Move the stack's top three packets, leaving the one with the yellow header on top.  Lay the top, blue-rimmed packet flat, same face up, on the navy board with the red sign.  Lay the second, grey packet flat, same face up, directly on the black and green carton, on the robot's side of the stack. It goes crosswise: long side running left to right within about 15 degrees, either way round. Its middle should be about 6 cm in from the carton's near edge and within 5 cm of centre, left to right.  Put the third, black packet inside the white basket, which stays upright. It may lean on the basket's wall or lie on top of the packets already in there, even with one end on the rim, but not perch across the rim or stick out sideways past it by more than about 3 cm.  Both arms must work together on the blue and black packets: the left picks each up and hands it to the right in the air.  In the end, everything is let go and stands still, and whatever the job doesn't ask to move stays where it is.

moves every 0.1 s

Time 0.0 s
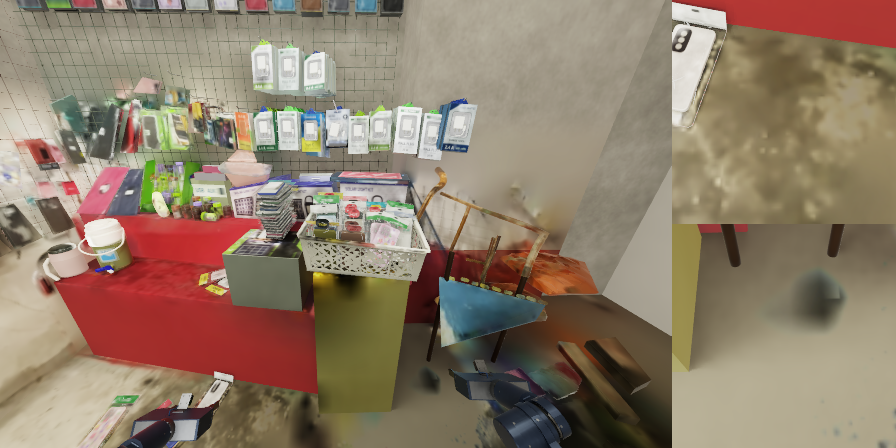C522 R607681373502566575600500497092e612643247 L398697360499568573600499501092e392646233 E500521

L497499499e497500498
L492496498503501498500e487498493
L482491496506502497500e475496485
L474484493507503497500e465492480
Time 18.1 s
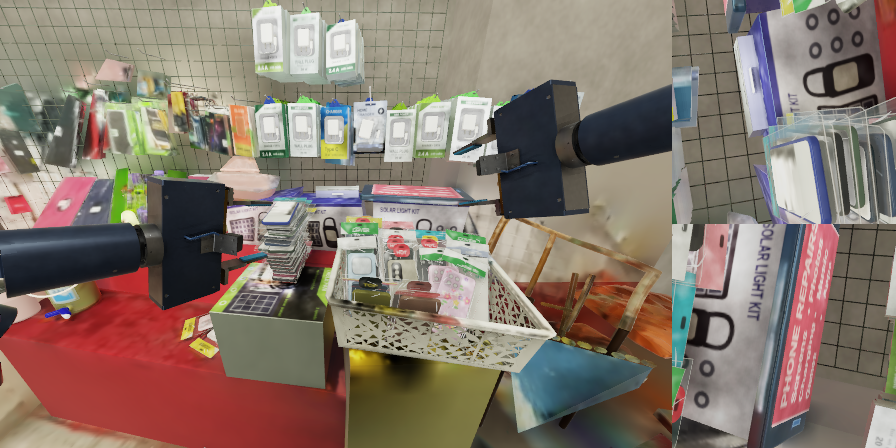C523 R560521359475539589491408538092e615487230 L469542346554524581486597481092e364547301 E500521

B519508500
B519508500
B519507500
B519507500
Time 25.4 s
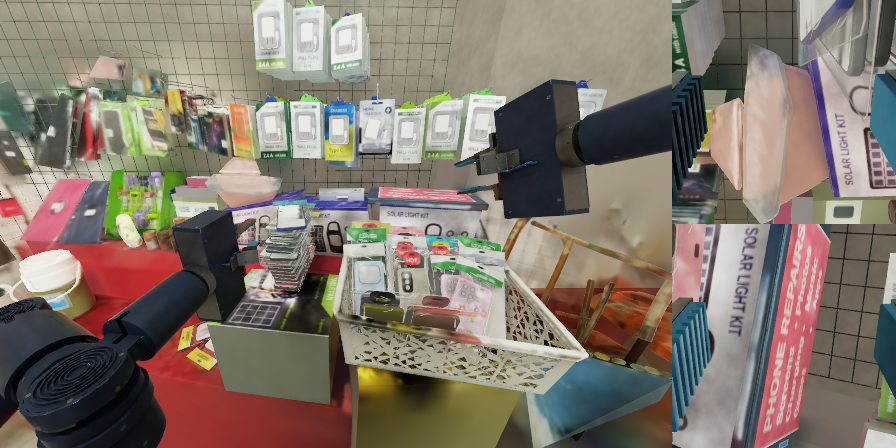C522 R558520360474539588490408538046e615486232 L458549362511500599500600500045e388565311 E500521

L555508509499496500500e564504506
L557507503500497500500e564505500
L550506498501497501500e556505496
L533504496e536503495
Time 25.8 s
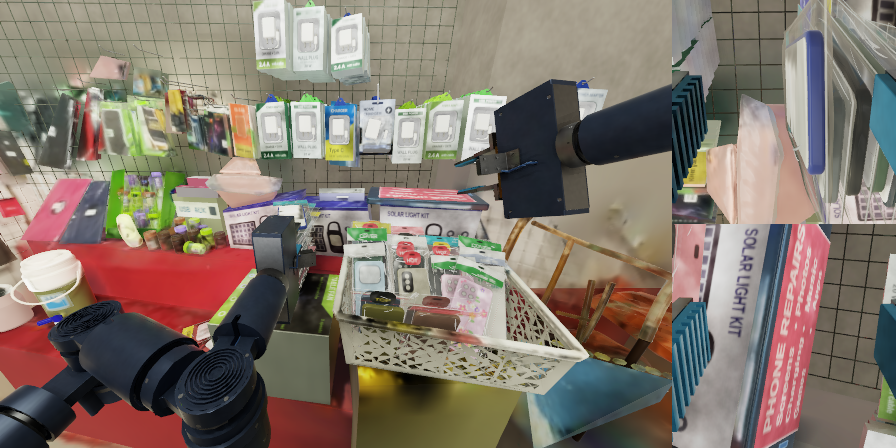C522 R558520360475539588490408538046e615486232 L480552363506500600499600500045e412567312 E500521

L513501497e513501498
L502500499
hold
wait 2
L501501504500499499500e502501500
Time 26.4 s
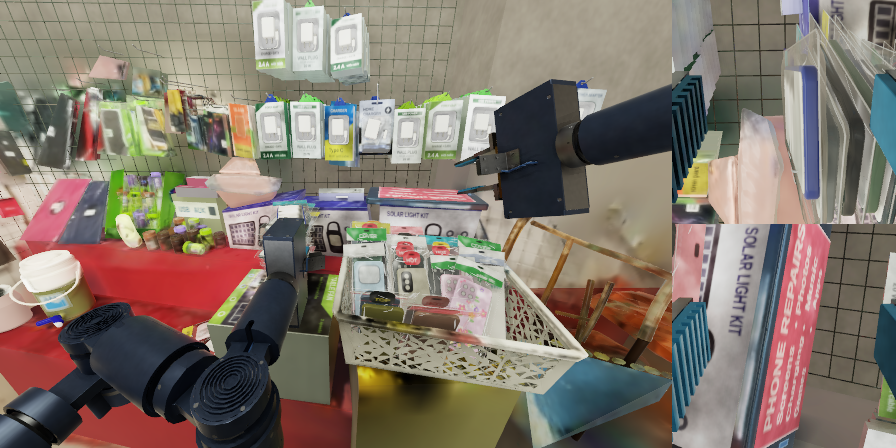C522 R558520360474539588490408538046e615486232 L482552362506500600500600500045e416567311 E500521

L503502513500496499500e507502499
L504504524501494500500e512503497
L505505531502492500500e515504496
L502505535502490500500e518505495
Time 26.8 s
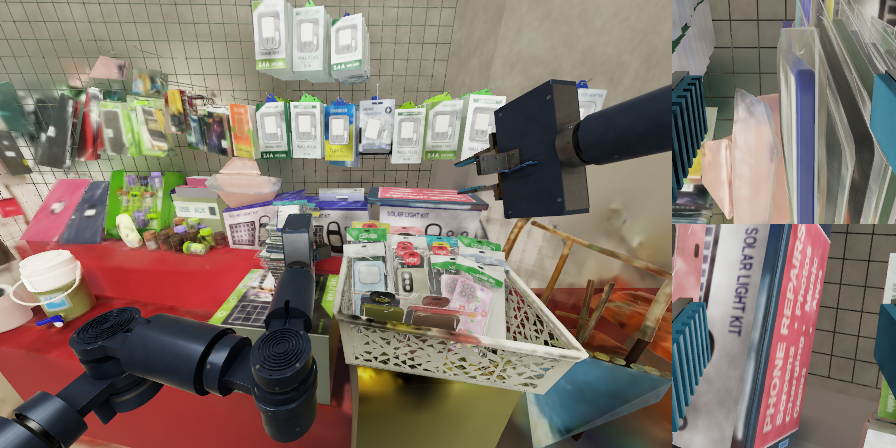C522 R558520360474539588490408538046e615486232 L482553375494499600500600501045e420568310 E500521

L499505535502490500500e518505495
L497504531502491501500e516504495
L496502524502493501500e513503496
L497501513502496500500e507502497
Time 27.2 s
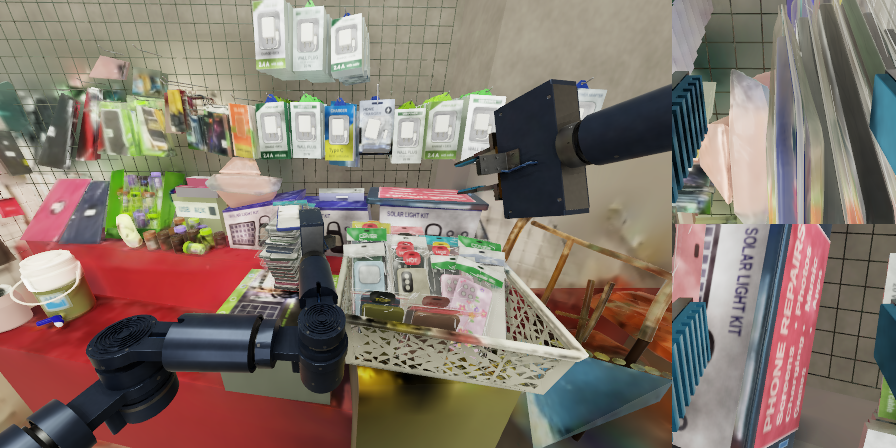C522 R558520360474539588490408538046e615486232 L481555386482496598499600504045e426570308 E500521

L499501504e503501499
hold
hold
hold
hold
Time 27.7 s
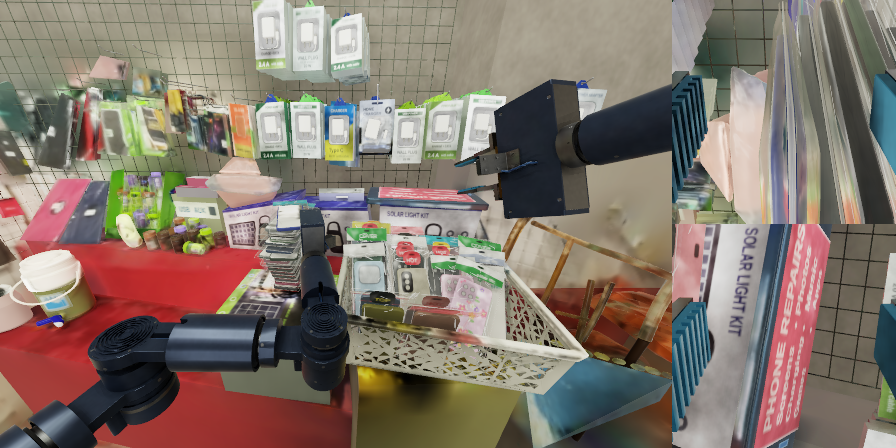C522 R558520360474539588490408538046e615486232 L480555387481495598499600505045e427570308 E500521

L500500500500500500460
L500500500500500500460
L500500500500500500474
L500500500500500500488
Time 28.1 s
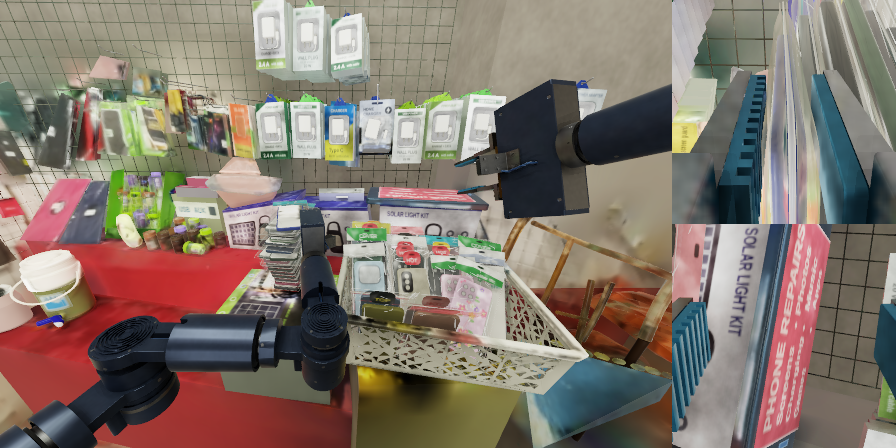C522 R558520360474539588490408538046e615486232 L480555387481495598499600505013e427570308 E500521

L500500500500500500488
L500500500500500500488
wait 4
L500500502e498499501
L502498505500503501490e494497502
L503495509500506501490e486496505
L502493513500508501490e481493506
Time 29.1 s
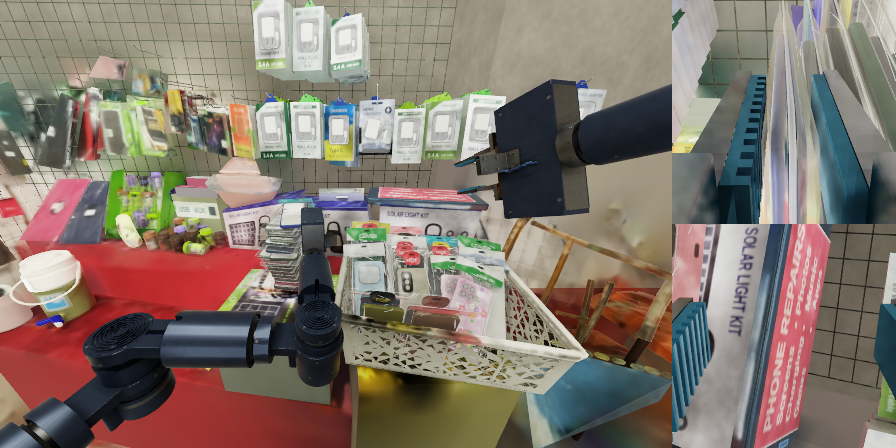C522 R558520360474539588490408538046e615486232 L482554389488495599499600505013e423569309 E500521

L503491515501510501490e475491507
L504489516501512502490e470489507
L504488514500514502490e465487506
L503487511500516502490e460485505
